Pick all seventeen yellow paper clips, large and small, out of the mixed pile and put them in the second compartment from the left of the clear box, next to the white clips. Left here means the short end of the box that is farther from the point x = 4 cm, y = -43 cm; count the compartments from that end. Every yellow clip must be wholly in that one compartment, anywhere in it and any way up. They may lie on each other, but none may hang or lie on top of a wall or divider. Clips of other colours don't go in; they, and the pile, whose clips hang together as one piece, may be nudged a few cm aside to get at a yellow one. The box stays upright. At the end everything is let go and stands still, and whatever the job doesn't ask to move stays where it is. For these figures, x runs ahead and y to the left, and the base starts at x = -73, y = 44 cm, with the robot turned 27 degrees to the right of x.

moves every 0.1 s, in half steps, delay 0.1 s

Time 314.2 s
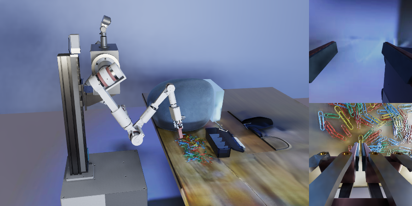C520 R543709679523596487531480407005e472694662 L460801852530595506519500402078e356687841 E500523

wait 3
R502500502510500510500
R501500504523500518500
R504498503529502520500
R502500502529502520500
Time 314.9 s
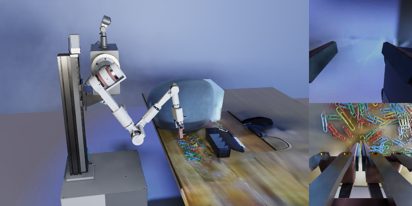C520 R544710679514599498532493405005e475692663 L460801852530595506519500402078e356687841 E500523

R502500502529502522500
R504500503527500521500
R504500503527500519500
R502500502529502522500
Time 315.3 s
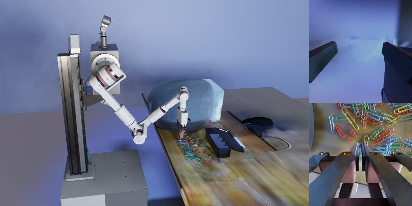C520 R544710681499598519531519407005e481689664 L460801852530595506519500402078e356687841 E500523

R502500500516502513500
hold
hold
hold
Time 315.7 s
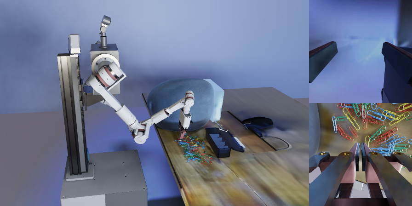C520 R544710681491595529528530409005e484687664 L460801852530595506519500402078e356687841 E500523

R500502500
R500506500
R500508500
R500508500500498498500
R500508500
R500508500
hold
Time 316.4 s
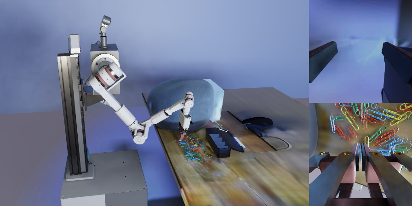C520 R544712681492595529529530409005e483688664 L460801852530595506519500402078e356687841 E500523

hold
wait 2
R496500499
R494500501500502500500
R490502500500504502500
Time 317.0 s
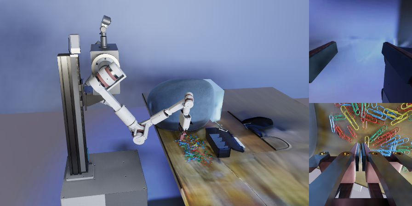C520 R543713681492595529529530409005e482688664 L460801852530595506519500402078e356687841 E500523

R484502497500506500500
R482500497500508500500
R480500496502508500500
R480500498502510500500
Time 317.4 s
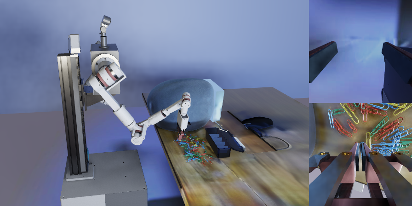C520 R541713681493595529526530408005e479689665 L460801852530595506519500402078e356687841 E500523

R480502498500512502500
R480502498500508500500
R480500498500506500500
R488500500
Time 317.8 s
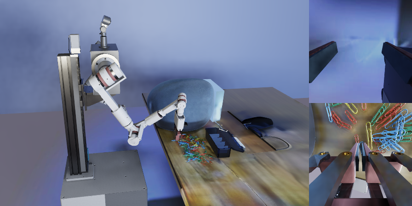C520 R537713680495595530519530407005e475691666 L460801852530595506519500402078e356687841 E500523

R492500501
R486500499500504500500e488506488
R490500498e492506486
R492500497
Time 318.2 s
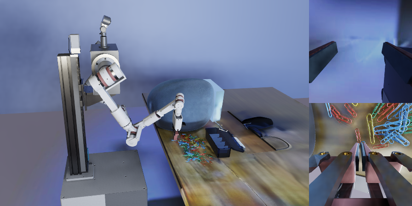C520 R534713680496595531516531406005e473692665 L460801852530595506519500402078e356687841 E500523

R492498499
R494492497487500506500
R497486495476500510500
R498490498479498506496
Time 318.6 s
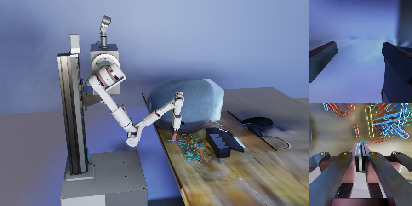C520 R532712679493597524515525404004e473692665 L460801852530595506519500402078e356687841 E500523

R497498495483498505500
R495500493485498505500
R497500493487500504500
R497502495487500506508
